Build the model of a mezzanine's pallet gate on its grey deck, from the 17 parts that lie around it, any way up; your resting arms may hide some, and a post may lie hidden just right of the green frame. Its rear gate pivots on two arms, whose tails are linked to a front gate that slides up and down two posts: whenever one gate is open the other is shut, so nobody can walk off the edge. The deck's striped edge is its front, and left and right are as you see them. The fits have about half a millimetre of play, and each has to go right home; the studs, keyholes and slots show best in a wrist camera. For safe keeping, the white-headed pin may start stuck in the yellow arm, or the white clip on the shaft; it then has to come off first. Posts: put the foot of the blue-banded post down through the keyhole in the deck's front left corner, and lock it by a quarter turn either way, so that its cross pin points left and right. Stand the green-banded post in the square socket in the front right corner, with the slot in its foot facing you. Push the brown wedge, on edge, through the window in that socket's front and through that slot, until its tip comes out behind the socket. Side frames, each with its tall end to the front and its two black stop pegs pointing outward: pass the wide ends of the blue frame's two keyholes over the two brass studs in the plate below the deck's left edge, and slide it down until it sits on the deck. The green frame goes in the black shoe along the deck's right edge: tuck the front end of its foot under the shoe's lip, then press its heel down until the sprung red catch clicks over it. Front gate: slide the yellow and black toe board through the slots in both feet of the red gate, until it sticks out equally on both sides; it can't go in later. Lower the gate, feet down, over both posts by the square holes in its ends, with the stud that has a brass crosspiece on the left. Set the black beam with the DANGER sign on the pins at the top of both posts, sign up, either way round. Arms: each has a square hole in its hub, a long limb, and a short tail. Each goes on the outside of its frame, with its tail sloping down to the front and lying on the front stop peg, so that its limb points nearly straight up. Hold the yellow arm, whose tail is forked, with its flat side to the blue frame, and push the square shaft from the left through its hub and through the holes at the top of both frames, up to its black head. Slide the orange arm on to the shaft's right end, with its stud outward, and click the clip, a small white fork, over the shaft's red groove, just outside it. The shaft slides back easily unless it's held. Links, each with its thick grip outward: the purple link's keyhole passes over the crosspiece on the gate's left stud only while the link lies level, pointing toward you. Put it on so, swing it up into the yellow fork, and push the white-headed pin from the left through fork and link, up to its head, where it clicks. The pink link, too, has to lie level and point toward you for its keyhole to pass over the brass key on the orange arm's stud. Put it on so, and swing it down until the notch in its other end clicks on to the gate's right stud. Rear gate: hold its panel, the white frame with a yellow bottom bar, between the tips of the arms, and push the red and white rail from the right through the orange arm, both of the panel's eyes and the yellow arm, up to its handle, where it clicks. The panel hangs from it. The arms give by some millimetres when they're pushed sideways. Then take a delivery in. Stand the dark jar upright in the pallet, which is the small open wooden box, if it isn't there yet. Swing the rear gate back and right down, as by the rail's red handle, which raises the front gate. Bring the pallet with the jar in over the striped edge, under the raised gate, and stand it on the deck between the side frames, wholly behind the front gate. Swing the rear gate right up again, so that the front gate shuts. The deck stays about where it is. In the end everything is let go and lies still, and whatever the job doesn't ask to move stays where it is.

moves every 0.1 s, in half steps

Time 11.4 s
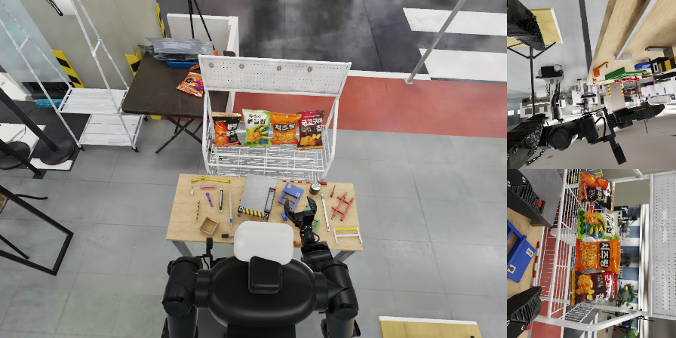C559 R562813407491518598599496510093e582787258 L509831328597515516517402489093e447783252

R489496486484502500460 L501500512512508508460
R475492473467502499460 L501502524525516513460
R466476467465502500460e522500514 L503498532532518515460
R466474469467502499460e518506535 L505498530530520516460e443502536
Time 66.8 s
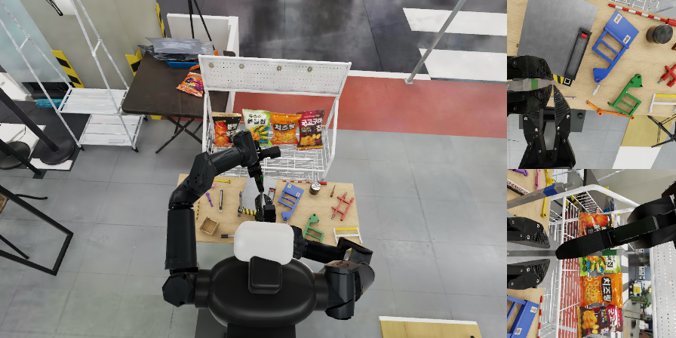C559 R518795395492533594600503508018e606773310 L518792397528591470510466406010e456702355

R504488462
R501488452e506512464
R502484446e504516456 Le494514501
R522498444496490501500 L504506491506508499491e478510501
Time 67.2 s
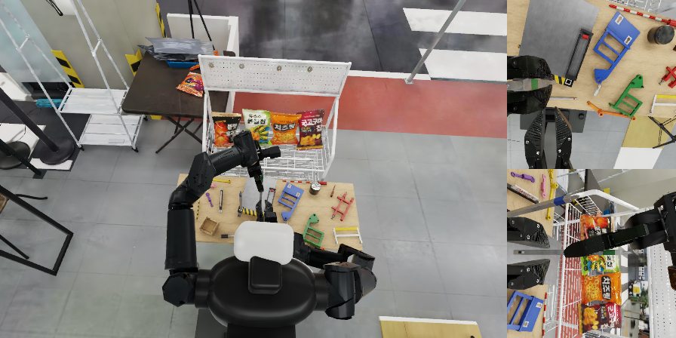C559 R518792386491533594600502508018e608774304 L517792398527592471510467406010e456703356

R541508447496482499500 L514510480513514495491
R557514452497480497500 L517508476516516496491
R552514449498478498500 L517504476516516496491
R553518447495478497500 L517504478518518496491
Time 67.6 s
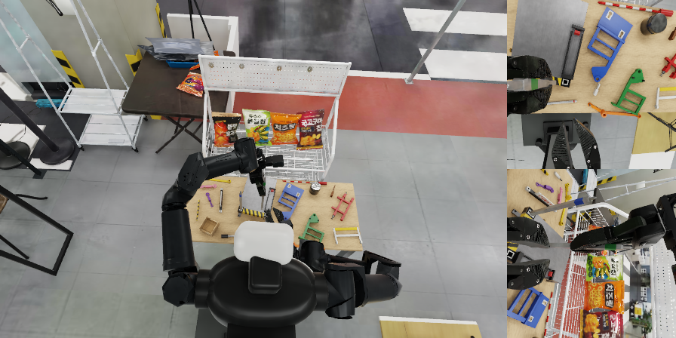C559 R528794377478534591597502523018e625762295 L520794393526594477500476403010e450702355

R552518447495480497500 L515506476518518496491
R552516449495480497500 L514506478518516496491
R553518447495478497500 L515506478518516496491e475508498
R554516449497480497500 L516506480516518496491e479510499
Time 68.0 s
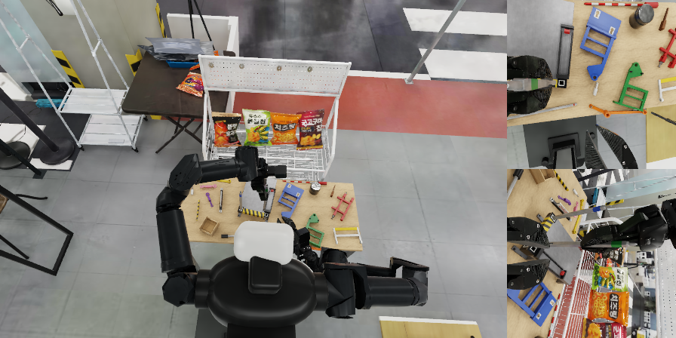C559 R539796365462536585591501541018e639739286 L523796388526596487486490401010e444702355

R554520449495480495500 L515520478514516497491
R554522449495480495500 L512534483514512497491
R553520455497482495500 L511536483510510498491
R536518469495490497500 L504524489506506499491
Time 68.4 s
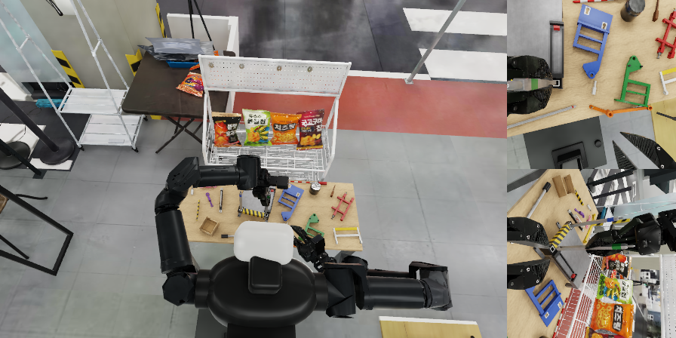C559 R548799356451539578585500553018e643722281 L525802385527596492478498402010e442704355

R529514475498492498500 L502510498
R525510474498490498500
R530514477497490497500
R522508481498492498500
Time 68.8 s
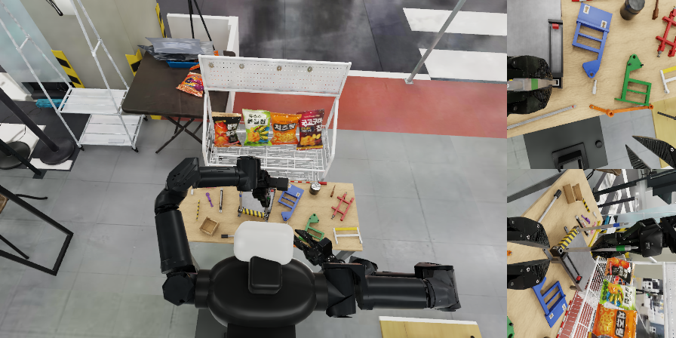C559 R552800352446540574581500558018e644716280 L525803384527596493478499403010e442705355

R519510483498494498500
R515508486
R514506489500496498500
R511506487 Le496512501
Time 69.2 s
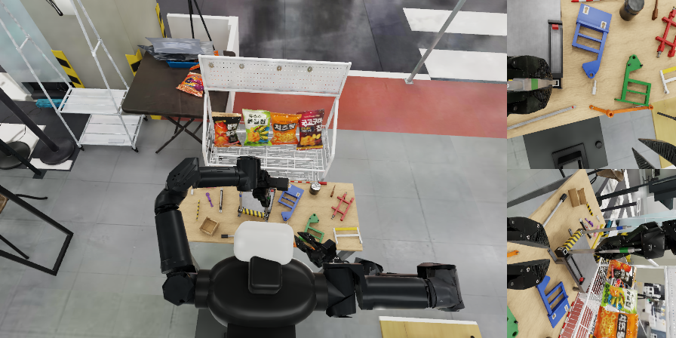C559 R555801349444541572579500561018e644713279 L525803385527596494478500403010e442705355

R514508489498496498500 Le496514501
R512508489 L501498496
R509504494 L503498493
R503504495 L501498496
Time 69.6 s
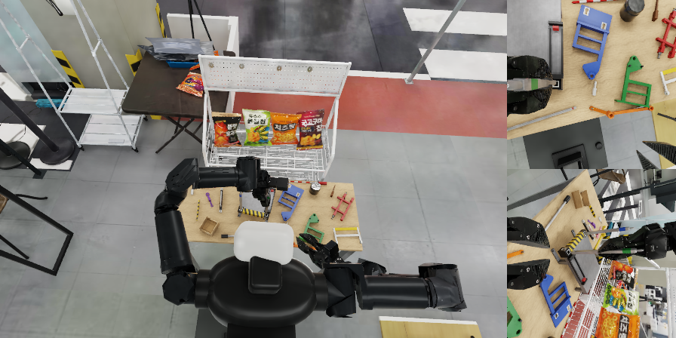C559 R557802348443542571578500563018e644711279 L525803385527596494478500403010e441707355

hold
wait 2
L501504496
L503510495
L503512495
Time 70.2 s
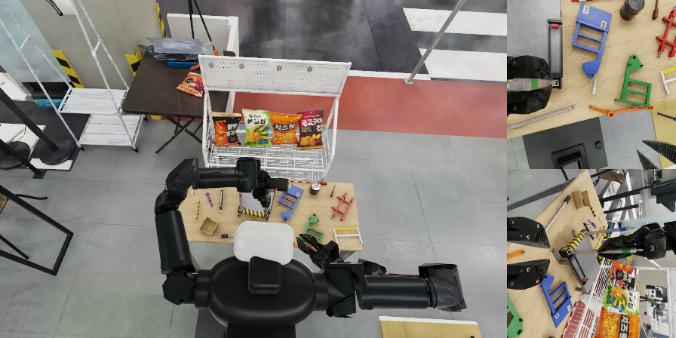C559 R557802348443542571578500563018e644711279 L525803385527596493478500403010e441707355

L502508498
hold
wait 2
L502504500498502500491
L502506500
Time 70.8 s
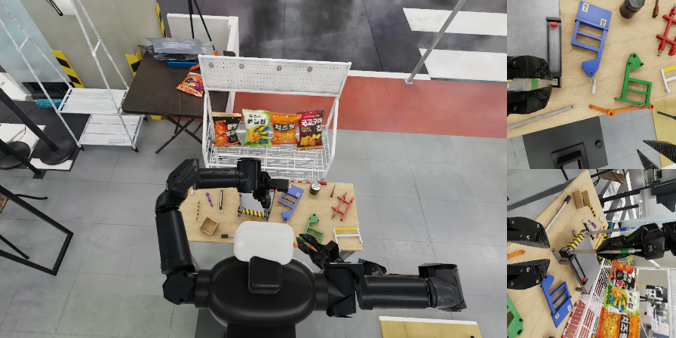C559 R557802348443542571578500563018e644711279 L526805384527596492477499403010e442708355

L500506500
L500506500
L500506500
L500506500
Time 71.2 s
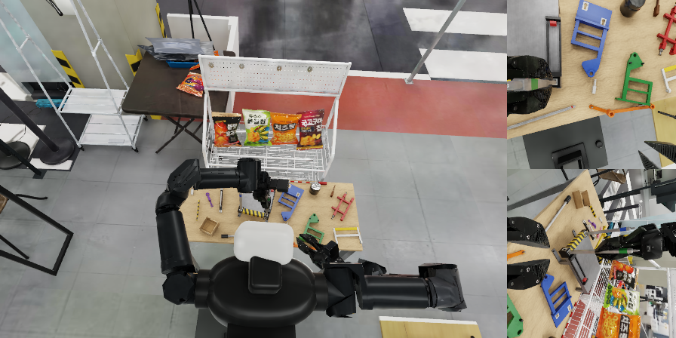C559 R557802348443542571578500563018e644711279 L526806384527596492477499403010e442708355

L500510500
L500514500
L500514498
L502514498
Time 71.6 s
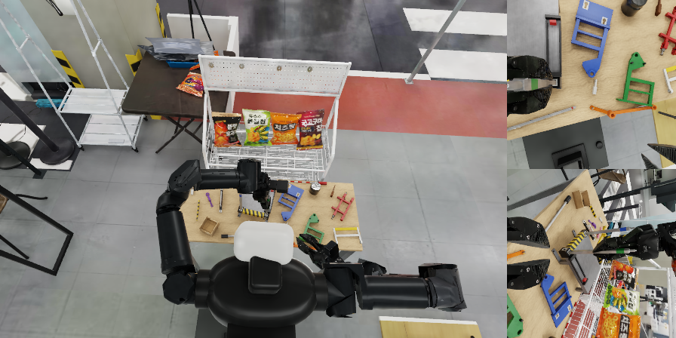C559 R557802348443542571578500563018e644711279 L525808384527596492477499403010e442710355

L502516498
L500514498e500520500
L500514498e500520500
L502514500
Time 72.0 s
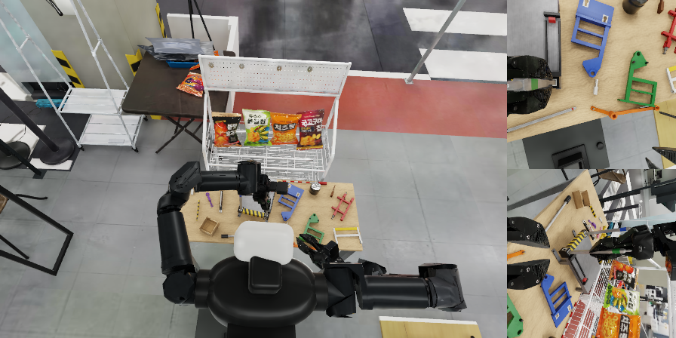C559 R557802348443542571578500563018e644711279 L526810384527596493477499403010e442712355

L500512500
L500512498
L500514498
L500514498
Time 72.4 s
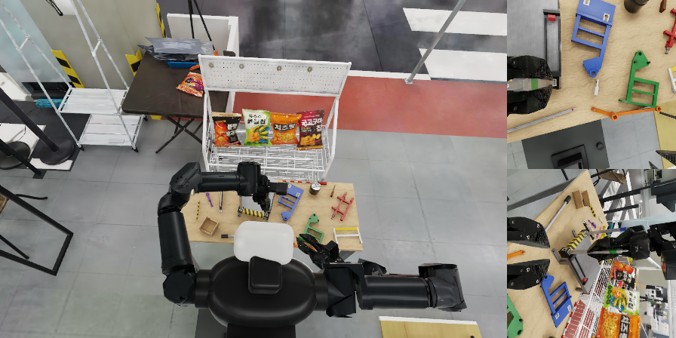C559 R557802348443542571578500563018e644711279 L525813384527596492477499403010e443714356

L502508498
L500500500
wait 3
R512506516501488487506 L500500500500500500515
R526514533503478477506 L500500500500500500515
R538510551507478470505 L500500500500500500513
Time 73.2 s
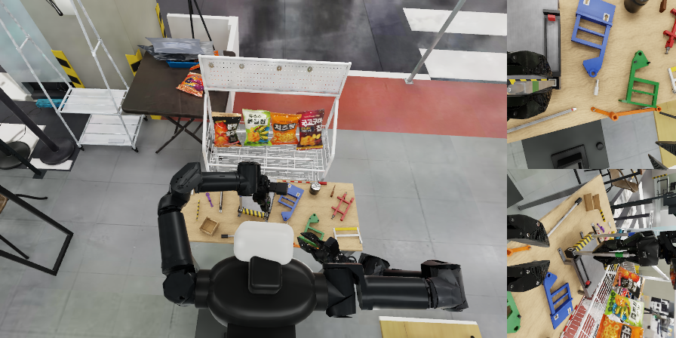C559 R559804349440547565572495569022e643709279 L526813384527596492477499403018e443714356

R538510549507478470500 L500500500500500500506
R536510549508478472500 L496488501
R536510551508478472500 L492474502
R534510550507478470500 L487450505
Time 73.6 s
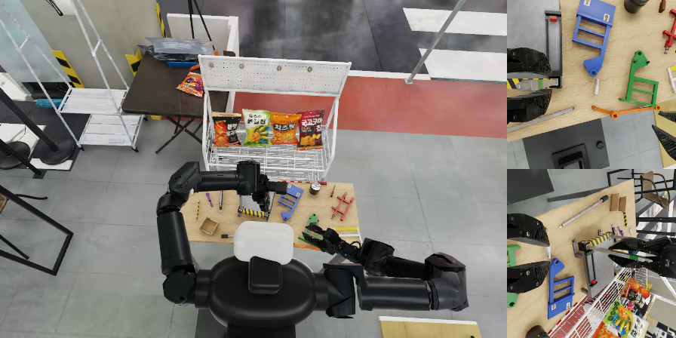C559 R567809358441559556554477581024e643706280 L524810384527596492477498403024e441712355

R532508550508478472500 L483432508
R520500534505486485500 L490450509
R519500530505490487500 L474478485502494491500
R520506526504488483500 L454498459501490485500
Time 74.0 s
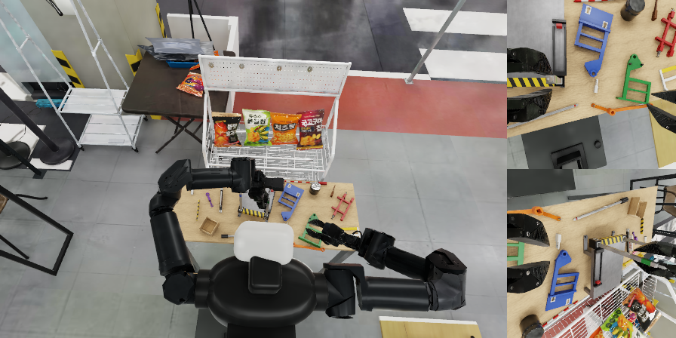C559 R571810363443564551542469585024e643707281 L522802384529595493478500403024e436708354

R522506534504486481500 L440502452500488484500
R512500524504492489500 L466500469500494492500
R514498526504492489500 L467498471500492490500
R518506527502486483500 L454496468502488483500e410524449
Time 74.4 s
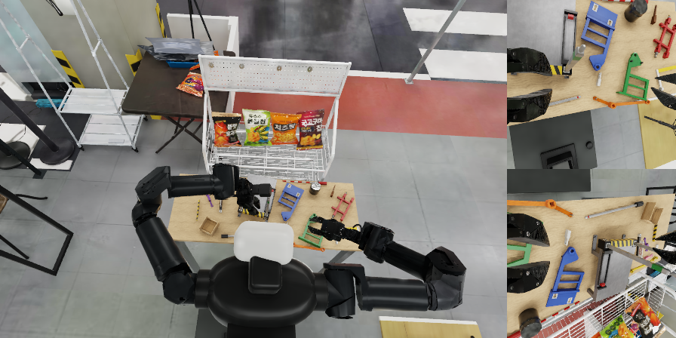C559 R575813368447571546529464589024e643709282 L511802376539592497486503401024e418711347

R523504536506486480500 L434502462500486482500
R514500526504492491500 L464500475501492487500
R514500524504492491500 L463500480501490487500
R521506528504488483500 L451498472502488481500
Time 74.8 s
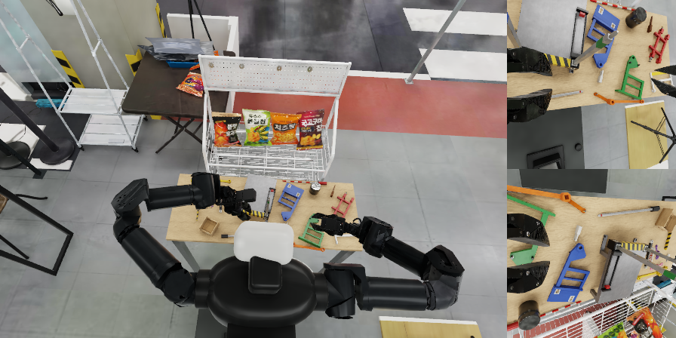C559 R578814371450574544520460590024e644712283 L504802371548588500492505400024e404714337

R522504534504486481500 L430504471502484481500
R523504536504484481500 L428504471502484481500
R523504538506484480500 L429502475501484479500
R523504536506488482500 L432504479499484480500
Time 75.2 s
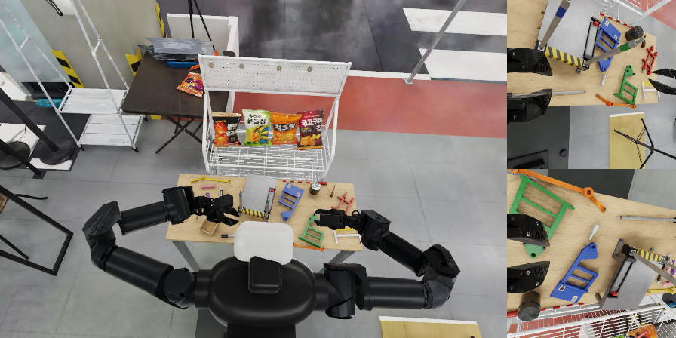C559 R583817377457581539501457590024e643719286 L489801366562578509505507400024e386717314

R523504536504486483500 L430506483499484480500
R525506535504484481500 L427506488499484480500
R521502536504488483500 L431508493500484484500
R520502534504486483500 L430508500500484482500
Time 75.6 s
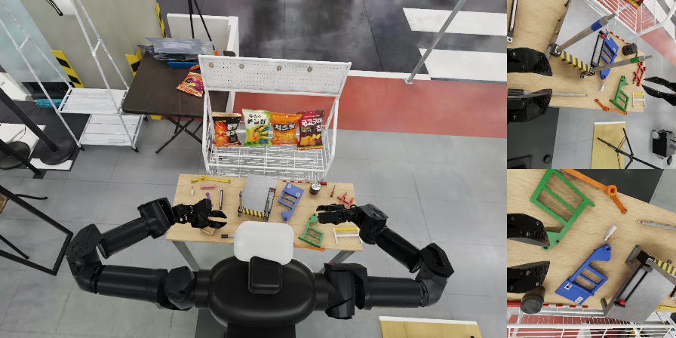C559 R587819383464586536484456589024e642725288 L476801364572567516516507402024e380717296

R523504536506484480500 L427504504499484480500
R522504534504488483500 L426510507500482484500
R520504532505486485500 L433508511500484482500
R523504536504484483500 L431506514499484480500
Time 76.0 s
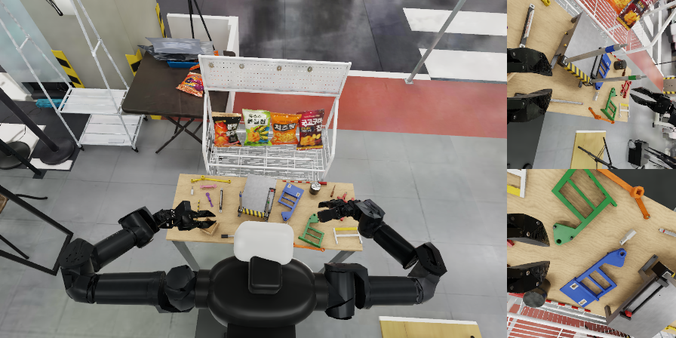C559 R592822388472590534468458585024e641732292 L463801367579555525527505404024e379717287

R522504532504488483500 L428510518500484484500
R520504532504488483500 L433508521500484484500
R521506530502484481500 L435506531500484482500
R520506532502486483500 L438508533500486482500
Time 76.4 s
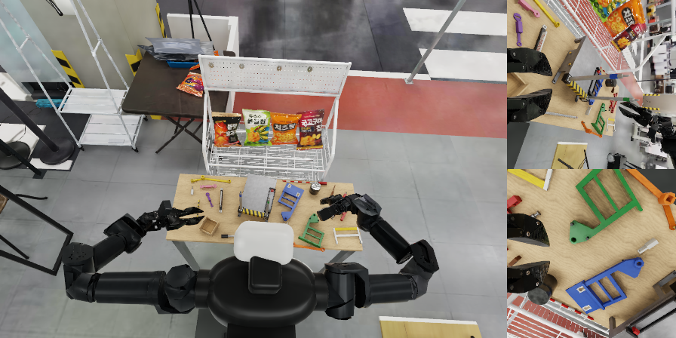C559 R596824393480592533455461580024e639736295 L451801372583545534537502407024e379718287

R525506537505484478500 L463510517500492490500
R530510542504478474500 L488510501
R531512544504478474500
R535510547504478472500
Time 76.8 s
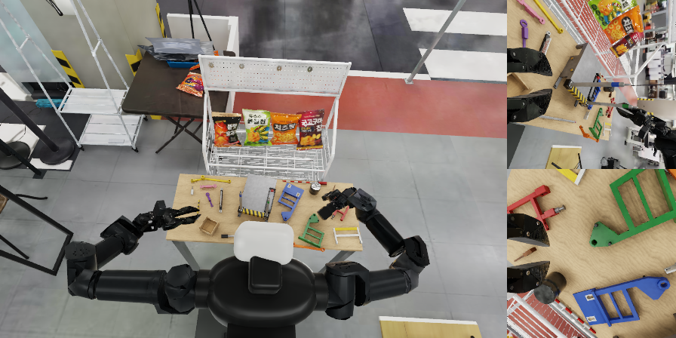C559 R602826401492594534437469571024e635741302 L446802374583542537540500409024e379719289

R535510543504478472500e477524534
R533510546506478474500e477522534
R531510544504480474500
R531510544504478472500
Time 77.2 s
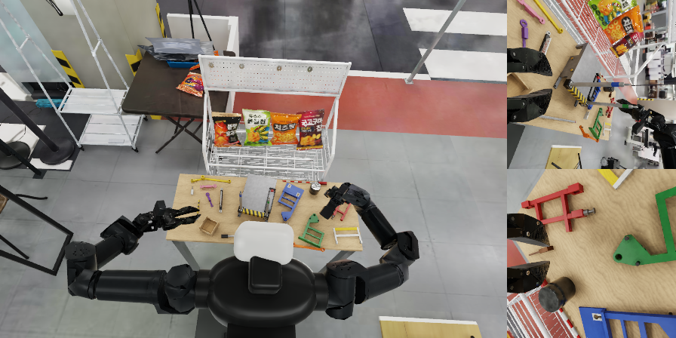C559 R609830410507593537419484557024e630746310 L446802374583542537540500409024e379719289

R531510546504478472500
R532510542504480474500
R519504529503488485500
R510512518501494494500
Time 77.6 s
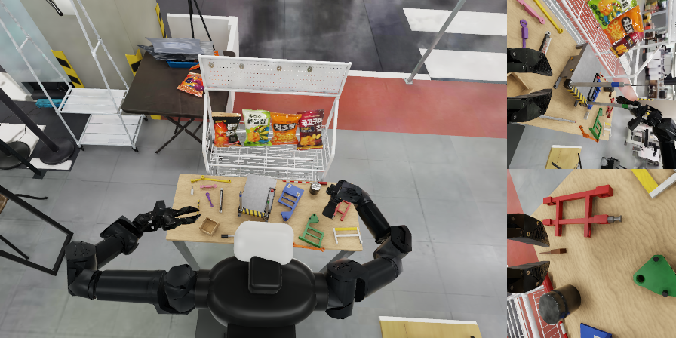C559 R614833416516590540411496546024e626747315 L446802374583542537540500409024e379719289

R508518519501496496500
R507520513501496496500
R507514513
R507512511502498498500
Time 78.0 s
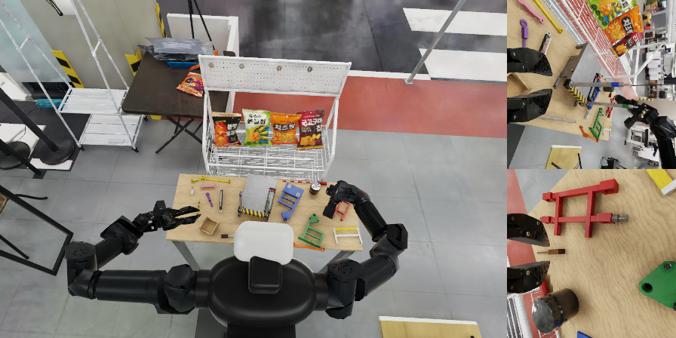C559 R616837418517590541410498544024e624748318 L446802374583542537540500409024e379719289

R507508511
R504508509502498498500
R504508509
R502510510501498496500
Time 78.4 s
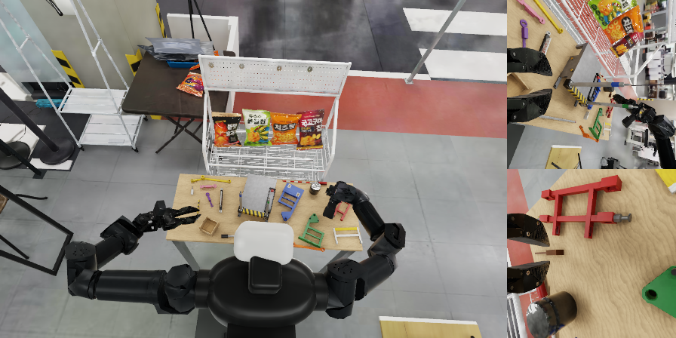C559 R617840419518589541409499542024e623749319 L446802374583542537540500409024e379719289

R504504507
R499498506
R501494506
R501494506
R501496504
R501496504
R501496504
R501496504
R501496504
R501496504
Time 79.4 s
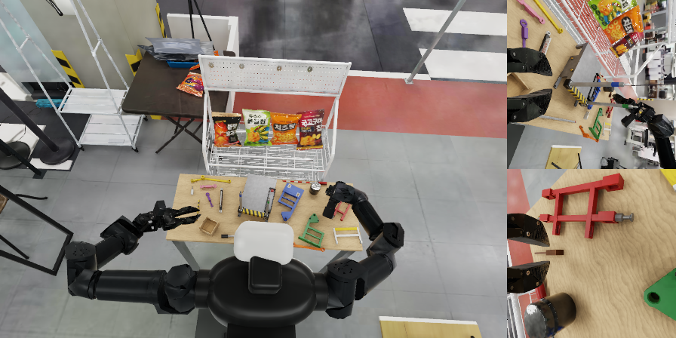C559 R617840420519589542409500542024e622749320 L446802374583542537540500409024e379719289

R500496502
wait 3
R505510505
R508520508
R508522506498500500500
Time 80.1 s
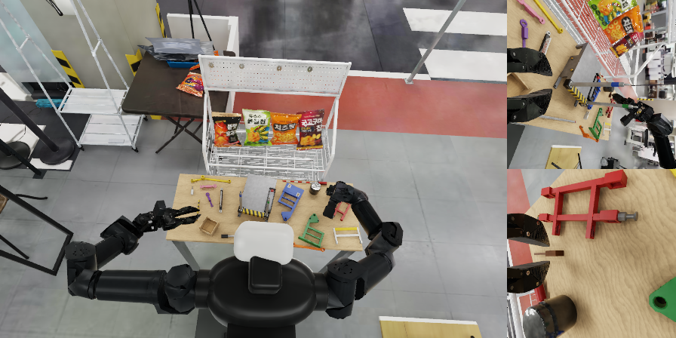C559 R618842421519589542409500542024e621749321 L446802374583542537540500409024e379719289

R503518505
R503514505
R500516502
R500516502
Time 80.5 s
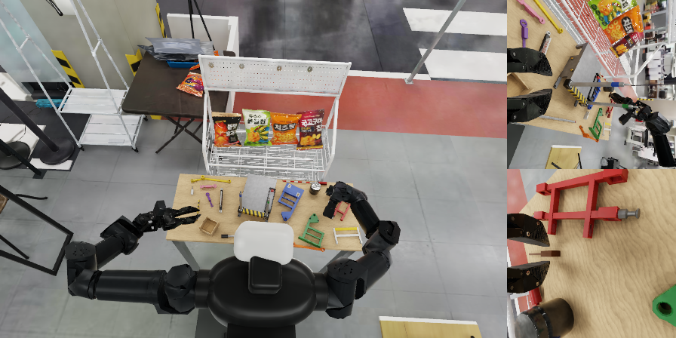C559 R619845422519589541409500542024e619750322 L446802374583542537540500409024e379719289

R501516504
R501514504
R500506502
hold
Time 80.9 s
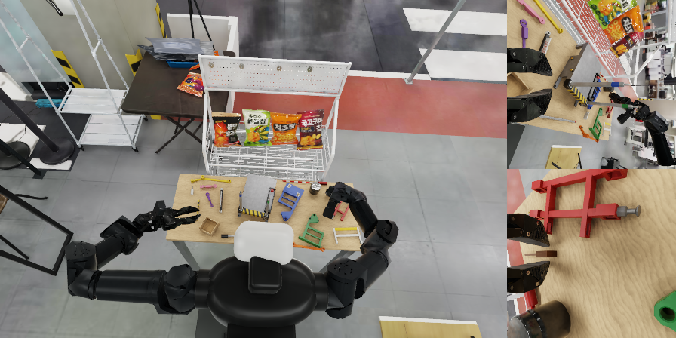C559 R619847423519589541409500542024e618751323 L446802374583542537540500409024e379719289

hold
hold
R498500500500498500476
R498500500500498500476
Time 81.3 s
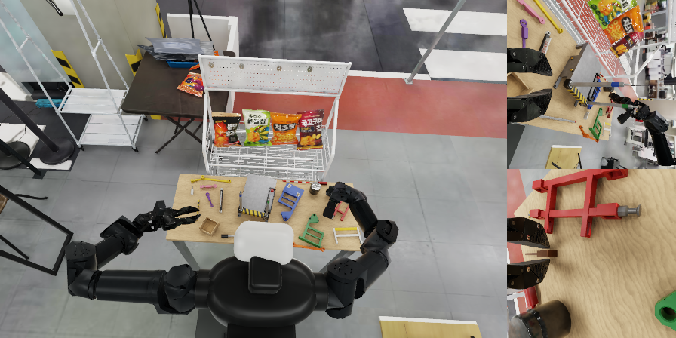C559 R619847423519589541409500542017e618751323 L446802374583542537540500409024e379719289

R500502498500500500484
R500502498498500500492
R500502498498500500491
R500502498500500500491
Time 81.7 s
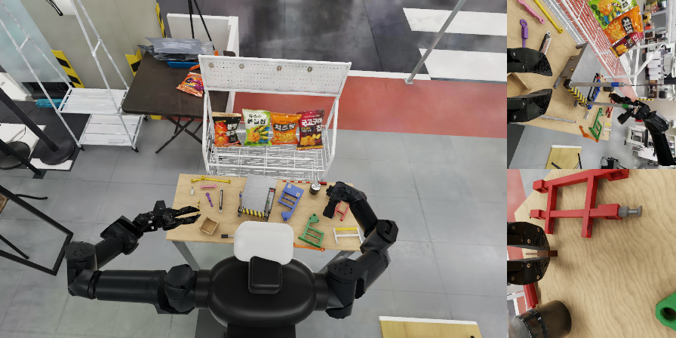C559 R619847423519589541409500541010e618751323 L446802374583542537540500409024e379719289

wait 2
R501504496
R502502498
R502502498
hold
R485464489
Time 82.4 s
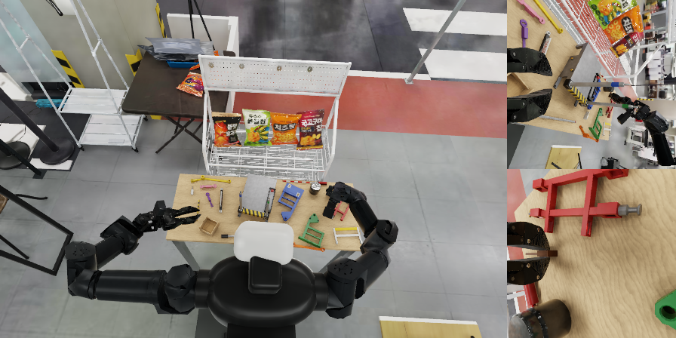C559 R618846422519589541409501542010e619751323 L446802374583542537540500409024e379719289

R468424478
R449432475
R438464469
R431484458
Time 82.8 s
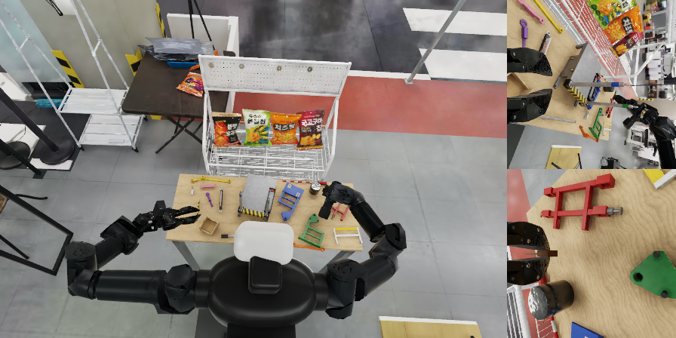C559 R609836416520589541409501542010e624749317 L447802374583542537540500409024e379719289

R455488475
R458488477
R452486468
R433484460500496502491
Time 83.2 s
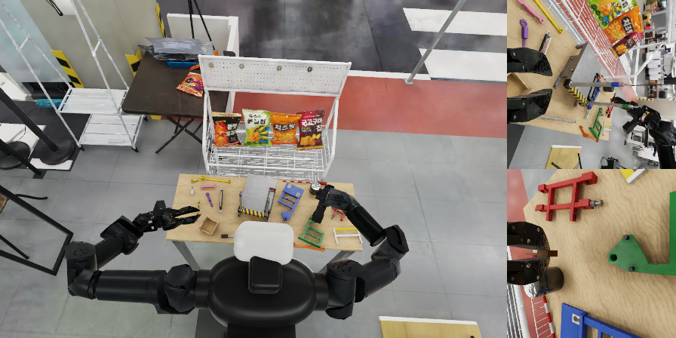C559 R600833410520589541409501542010e626750314 L447802374583542537540500409024e379719289

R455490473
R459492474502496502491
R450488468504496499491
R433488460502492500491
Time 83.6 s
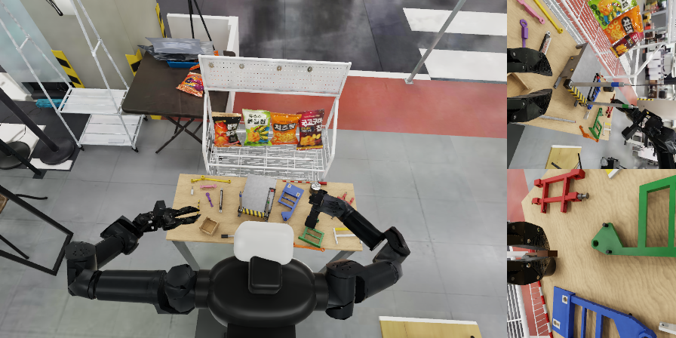C559 R590830404518588543408500539010e627751311 L447802374583542537540500409024e379719289

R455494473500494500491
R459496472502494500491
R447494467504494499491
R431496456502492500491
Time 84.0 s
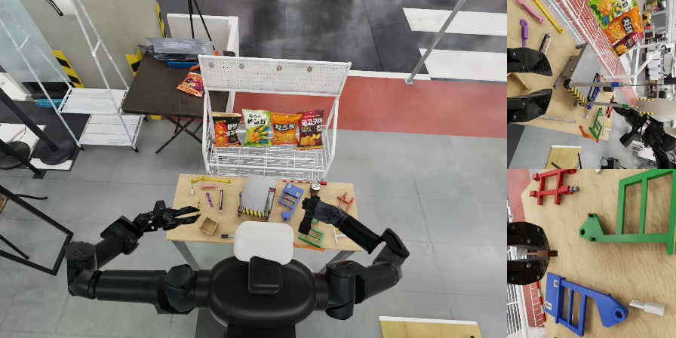C559 R581829398518587546407500536010e627752309 L447802374583542537540500409024e379719289

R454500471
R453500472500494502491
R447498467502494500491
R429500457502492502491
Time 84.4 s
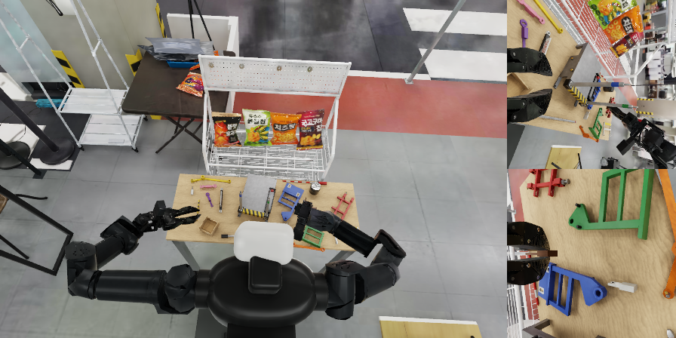C559 R571828392516586548405500532010e625755309 L447802374583542537540500409024e379719289

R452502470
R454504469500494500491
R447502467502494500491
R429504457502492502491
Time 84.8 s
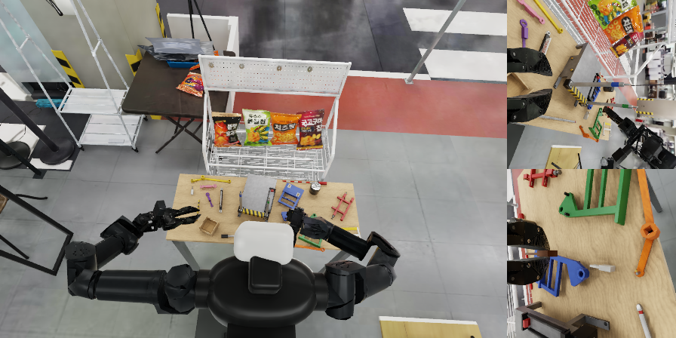C559 R561828386515586550404500529010e622759308 L447802374583542537540500409024e379719289

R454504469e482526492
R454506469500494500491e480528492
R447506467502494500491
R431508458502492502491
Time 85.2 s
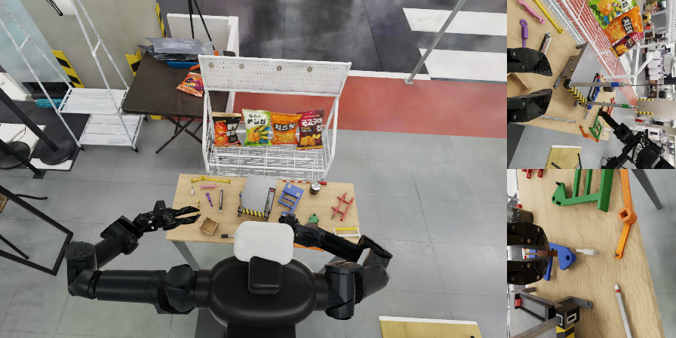C559 R551829380514584552403500525010e617765307 L447802374583542537540500409024e379719289

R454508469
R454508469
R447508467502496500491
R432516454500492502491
